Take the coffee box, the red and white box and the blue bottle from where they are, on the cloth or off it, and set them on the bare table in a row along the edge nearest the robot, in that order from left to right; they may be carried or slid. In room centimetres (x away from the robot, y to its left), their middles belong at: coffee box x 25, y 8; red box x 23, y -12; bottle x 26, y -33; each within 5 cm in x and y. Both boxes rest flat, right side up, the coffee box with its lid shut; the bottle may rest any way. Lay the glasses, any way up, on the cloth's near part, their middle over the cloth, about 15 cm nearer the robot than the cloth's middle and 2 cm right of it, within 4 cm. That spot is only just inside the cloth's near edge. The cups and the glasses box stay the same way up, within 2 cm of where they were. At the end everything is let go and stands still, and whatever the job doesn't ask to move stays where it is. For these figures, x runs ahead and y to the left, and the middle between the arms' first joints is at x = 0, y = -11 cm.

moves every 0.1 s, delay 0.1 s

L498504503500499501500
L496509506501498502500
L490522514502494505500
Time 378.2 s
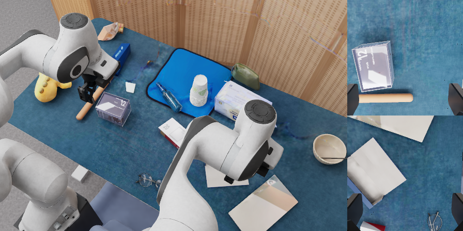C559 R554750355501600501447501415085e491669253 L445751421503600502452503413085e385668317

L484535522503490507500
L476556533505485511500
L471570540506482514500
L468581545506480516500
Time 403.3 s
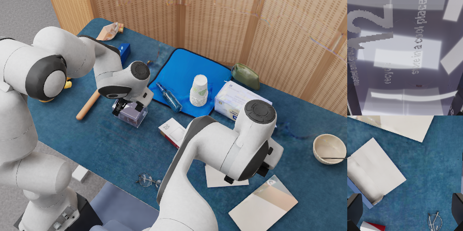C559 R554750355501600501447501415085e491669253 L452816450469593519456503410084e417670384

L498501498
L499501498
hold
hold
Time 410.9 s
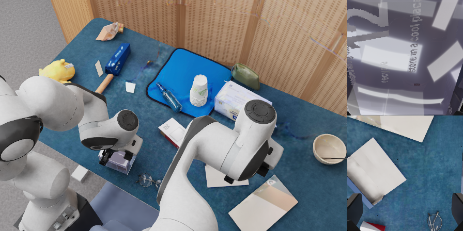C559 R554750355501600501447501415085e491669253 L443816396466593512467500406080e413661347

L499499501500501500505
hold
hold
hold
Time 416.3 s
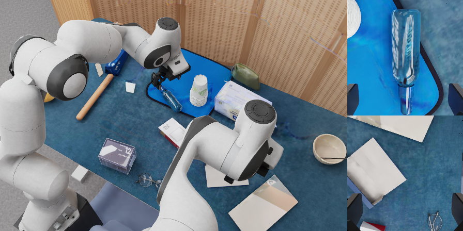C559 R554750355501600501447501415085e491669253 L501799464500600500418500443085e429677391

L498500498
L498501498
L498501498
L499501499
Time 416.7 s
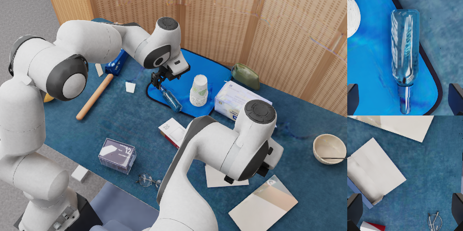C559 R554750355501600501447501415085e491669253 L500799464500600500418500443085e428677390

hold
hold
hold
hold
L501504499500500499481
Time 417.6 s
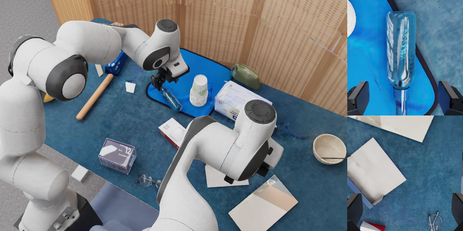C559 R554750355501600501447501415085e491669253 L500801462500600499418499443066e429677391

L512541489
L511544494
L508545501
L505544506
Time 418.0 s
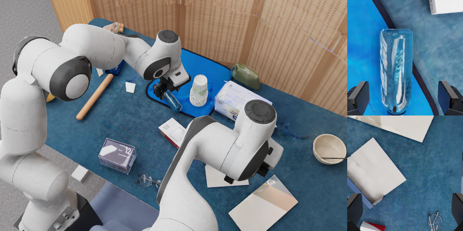C559 R554750355501600501447501415085e491669253 L502811457501600498419500442066e431679392

L504542508
L505535509
L506529508
L507520509
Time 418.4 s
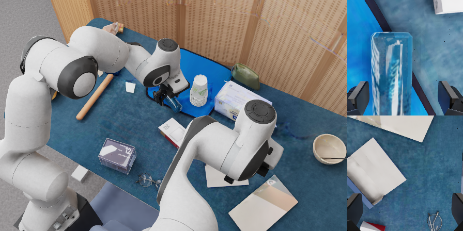C559 R554750355501600501447501415085e491669253 L501820457501600498419499442066e433683396

L507513509
L507510510
L507509510
L507509510
L507509510
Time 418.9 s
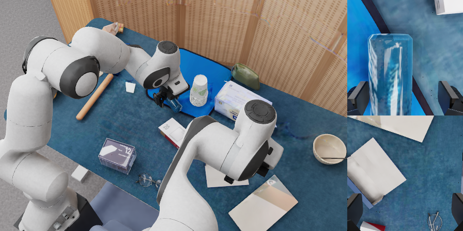C559 R554750355501600501447501415085e491669253 L501821457501600498418500442066e434684397

L507508509
L506507507
L504505504
L502502502
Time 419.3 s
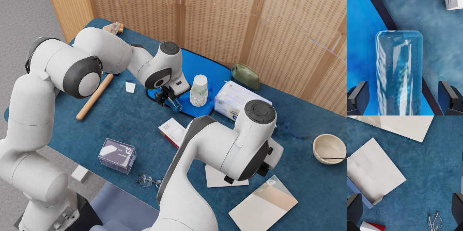C559 R554750355501600501447501415085e491669253 L503823459500600500418500443066e435686398

hold
L499498500
L498497499
L498497499
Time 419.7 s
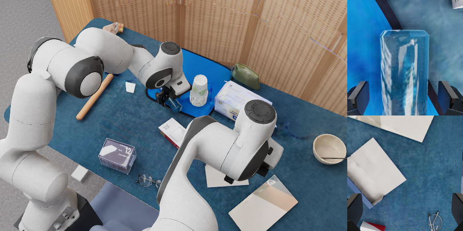C559 R554750355501600501447501415085e491669253 L504823459501600500418500443066e435687399

L498498499
L498498498
L498498498
L498498498
L498498498
L498498498
L498498498
L498498498
L498498498
L498498498
L498499498
L498499498
L498500499
hold
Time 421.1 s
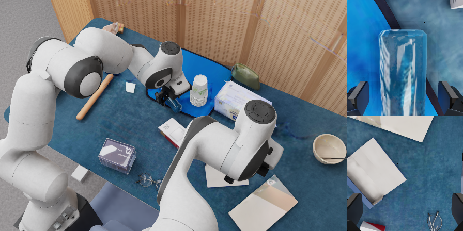C559 R554750355501600501447501415085e491669253 L503823459500600500418500443066e435686398

hold
hold
hold
R506501501 L501500500500500500460
R512501502 L501500500500500500460
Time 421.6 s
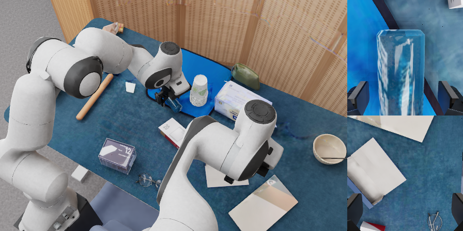C559 R554750355501600501447501415085e491669253 L503823459500600500418500443065e435686398

R529503505 L501500500500500500460
R547505509 L501500500500500500460
R571508514 L501500500500500500461
R589510519 L501500500500500500461
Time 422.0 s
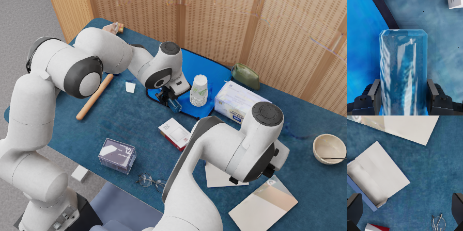C559 R562751355500600503447503415085e495667258 L503823459500600500418500443039e435686398

R601513522497499500500 L501494500500500500461
R608514525496499500500 L501489500
R609515525495499500500 L501473500
R608515526495499500500 L500459500
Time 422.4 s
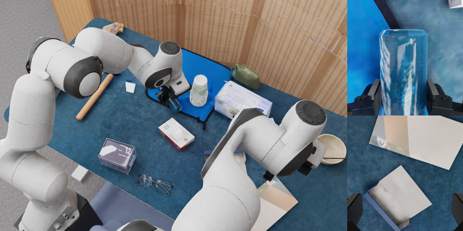C559 R589753359500600503446503416085e507662274 L503822459501600500418501443039e435685397

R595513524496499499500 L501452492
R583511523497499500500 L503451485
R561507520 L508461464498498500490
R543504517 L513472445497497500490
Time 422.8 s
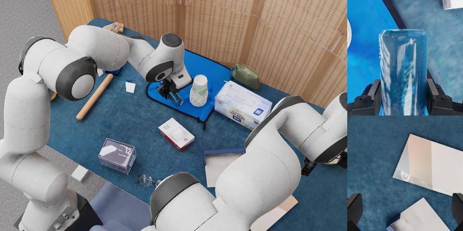C559 R614757364501600499446500416085e522661292 L505808458500600502418501443039e433679391

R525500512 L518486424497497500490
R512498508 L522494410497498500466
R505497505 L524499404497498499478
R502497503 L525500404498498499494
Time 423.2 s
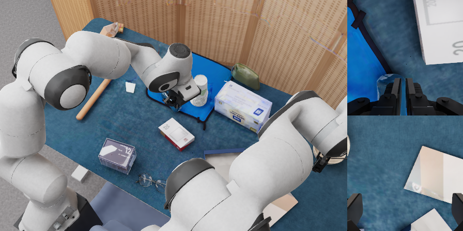C559 R620758366502600498446499416085e527663297 L512805435499600501419500441001e432674383

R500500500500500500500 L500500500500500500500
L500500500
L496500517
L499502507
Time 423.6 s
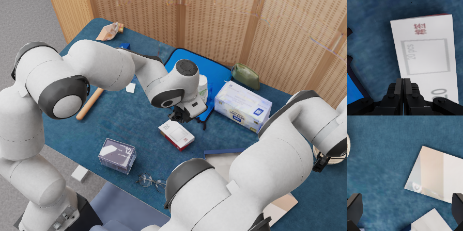C559 R620758366502600498447499416085e527663297 L513805427498600502420500440001e433672378

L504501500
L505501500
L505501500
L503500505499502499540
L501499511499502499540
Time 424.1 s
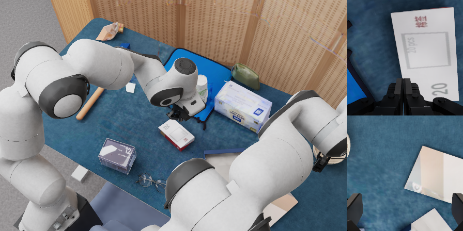C559 R620758366502600498447499416085e527663297 L513805427498600502420500440001e433672378

L496496528498502499540
L491493545498502499540
L484490565498502499538
L480488577496502499525
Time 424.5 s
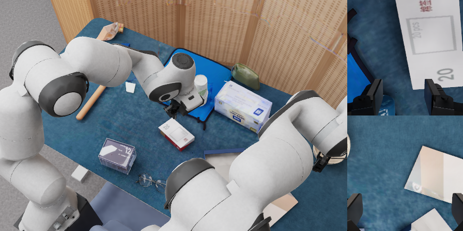C559 R620758366502600498447499416085e527663297 L510802437499600503418501442054e431672380

L482491574495502499512
L486494567495502498500
L495500548495502498500
L501503532495501499500
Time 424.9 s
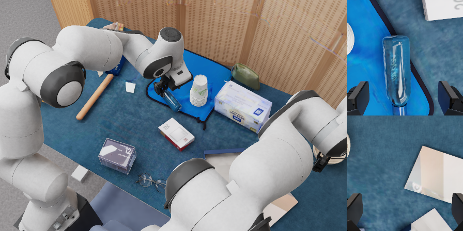C559 R620758366502600498447499416085e527663297 L502798458500600503417502444066e429674385

L506505516495501499500
L508506507495500499500
L507505503496500499500
L506505502496500499500
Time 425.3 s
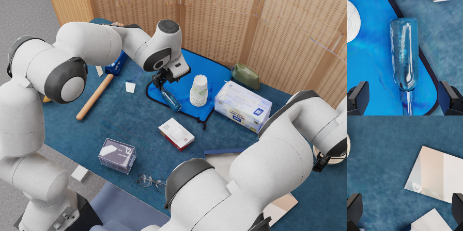C559 R620758366502600498447499416085e527663297 L501798462500600502417501444066e429676388

L506504502496500499500
L506504502496500499500
L505504502497500499500
L504504502
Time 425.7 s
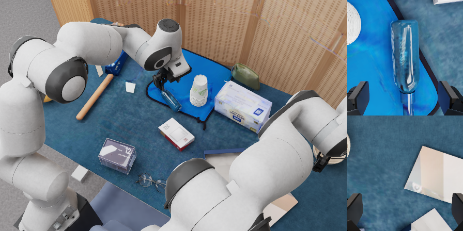C559 R620758366502600498446499416085e527663297 L502798462501600500417500444066e429676389

L502503502
hold
hold
L499498500
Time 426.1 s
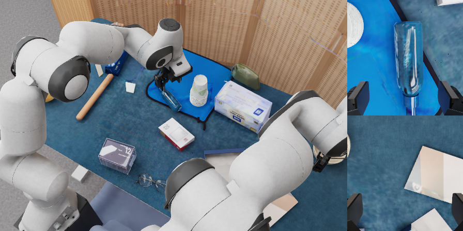C559 R620758366502600498446499416085e527663297 L503800463501600499417500444066e430677390

L499498499
L499498499
L498498499
L498498499
L498498499
L499498499
L499498498
L499498498
L499498498
L499498498
L499498498
L499499498
L498499499
L498500499
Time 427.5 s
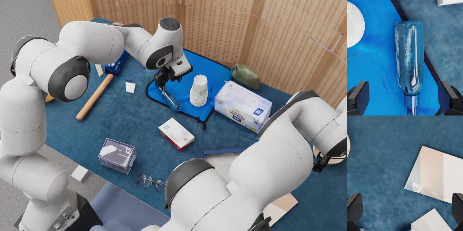C559 R620758366501600498446499416085e527663297 L503799463501600499417500444066e430677390

L498501499
L498501499
L499501499
hold
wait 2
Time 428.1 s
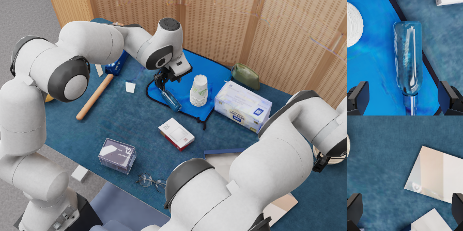C559 R620758366501600498447499416085e527663297 L503799462501600499417500444066e430677390

hold
L500504499
L499508498
L499518495500499500500
L500528494
L501537495501497500500
L502545496501497500500
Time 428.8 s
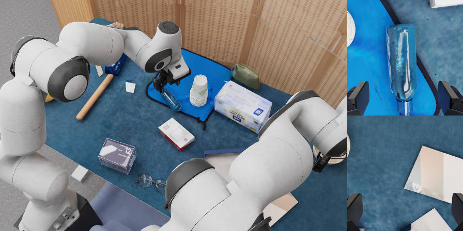C559 R620758366501600498447499416085e527663297 L501803459500600498417499444066e430678391

L504547500502497500500
L505547503502497500500
L506545506502498501500
L506543507503498501500
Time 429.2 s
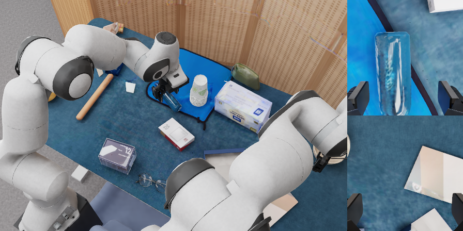C559 R620758366501600498447499416085e527663297 L501814457501600496418499443066e432681394

L507536508503499501500
L508530509503499501500
L508521509503499501500
L507515510503499501500
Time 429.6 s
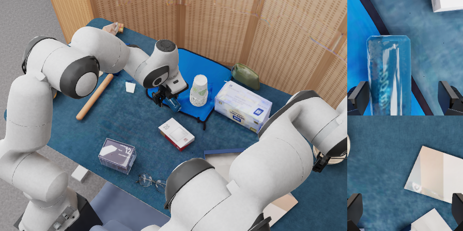C559 R620758366501600498447499416085e527663297 L500822457502600496418499443066e434684396

L507511510503499501500
L507510511503499501500
L507510510503499501500
L507510510503499501500
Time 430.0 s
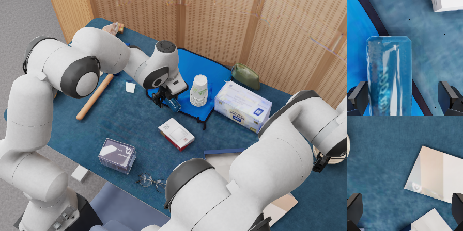C559 R620758366501600498447499416085e527663297 L500822457502600497418499442066e434685397

L508509509503499501500
L507508507
L505505504
L502502503
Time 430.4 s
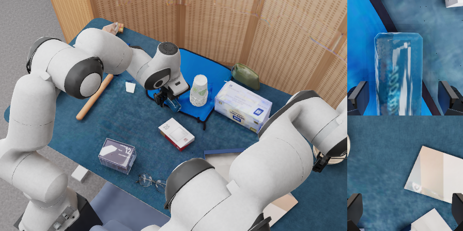C559 R620758366501600498447499416085e527663297 L502825459501600499419500442066e436686398

hold
L498497501
L498497499
L498497498
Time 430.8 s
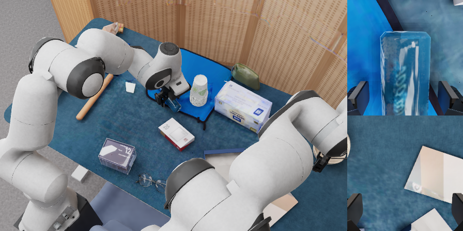C559 R620758366502600498447499416085e527663297 L503825460501600499419500442066e436687398

L498498498
L499498498
L499498498
L498498498
L498498498
L499498498
L499498498
L499498498
L499498498
L498498498
L498498498
L498499497
L498500498
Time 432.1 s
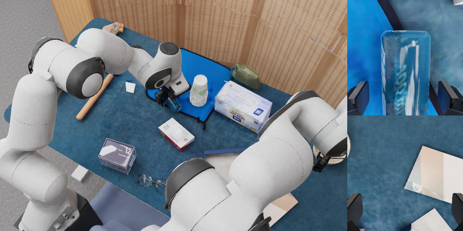C559 R620758366502600498446499416085e527663297 L503824460501600500419500442066e436687398

L499500498
hold
hold
hold
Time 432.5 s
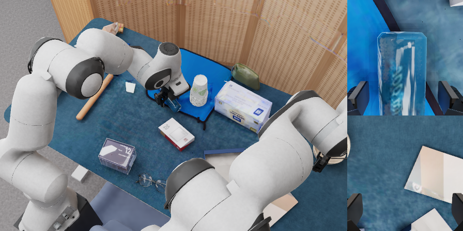C559 R620758366502600498446499416085e527663297 L502824459501600499419500442066e436687398

hold
L500500501500500500460
L500500501500500500460
L500500501500500500460
L500500501500500500460
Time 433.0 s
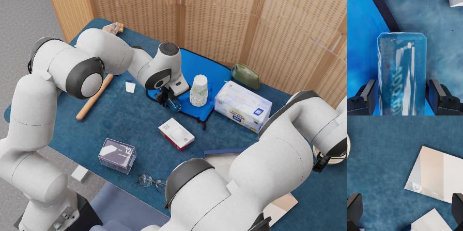C559 R620758366502600498446499416085e527663297 L502824459501600499419500442038e436687398

L500500500500500500461
L500500500500500500461
L500500500500500500461
hold
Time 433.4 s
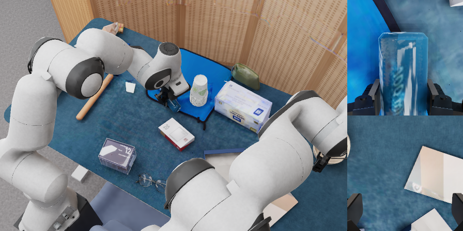C559 R620758366502600498446499416085e527663297 L502824459501600499419500442038e436686398

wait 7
L500497500
L500493500
L500483500
L500472500
L499463500
L499457499
L501460490
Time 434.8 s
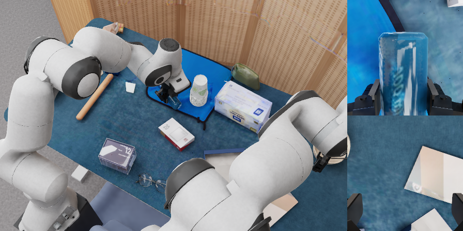C559 R620758366502600498446499416085e527663297 L503816460500600500418501442038e434683395

L503466481498499500490
L508475464
L512483451498498499490
L517490436498497499490
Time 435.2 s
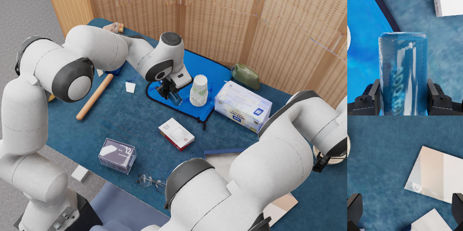C559 R620758366502600498446499416085e527663297 L505807454500600501418500442038e432678389

L520494426498497499490
L523496420
L524496419
L524496420500498498490
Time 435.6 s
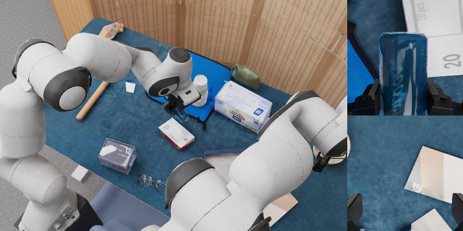C559 R620758366502600498446499416085e527663297 L511807431498600499419498441038e433674381

L524496422500497498490
L524496423500497498490
L524496424500497498490
L524496424500498498490
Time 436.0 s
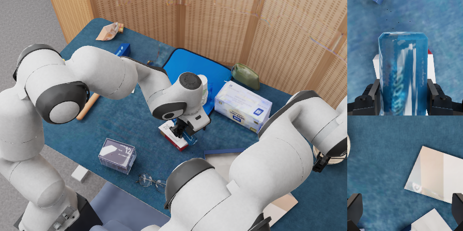C559 R620758366502600498446499416085e527663297 L519807407498600500420498440038e435671373

L524497424500498498490
L525497425500498498490
L525497425500498498490
L526497426500498498490
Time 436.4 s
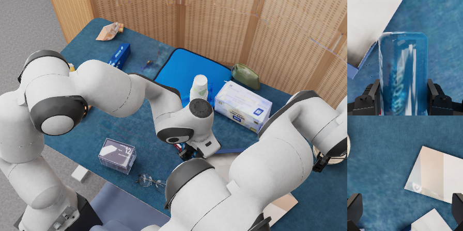C559 R620758366502600498446499416085e527663297 L526807382498600499421498439038e437670366

L526498427
L527500430
L528501432500498498490
L529507442
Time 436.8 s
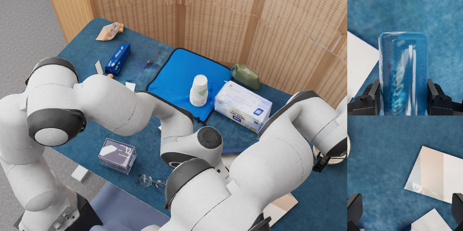C559 R620758366502600498446499416085e527663297 L531806359499600500422499438038e440670361

L529513449
L526523465
L523530476
L520538488
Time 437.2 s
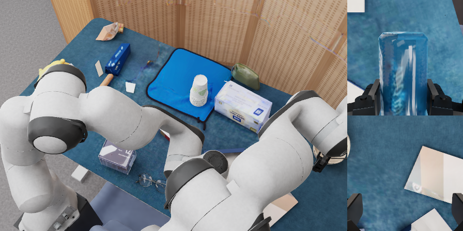C559 R620758366502600498446499416085e527663297 L534808346500600501422501437038e444672358

L518542496
L516540499
L516537499
L515529497
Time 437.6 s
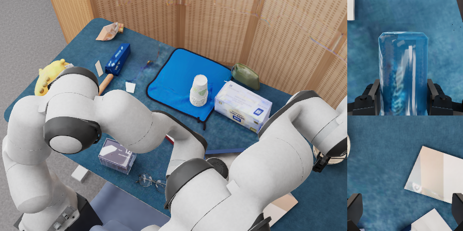C559 R620758366502600498446499416085e527663297 L535818345499600500422500437038e450676360

L516523497
L515516497
L515511498
L515508498
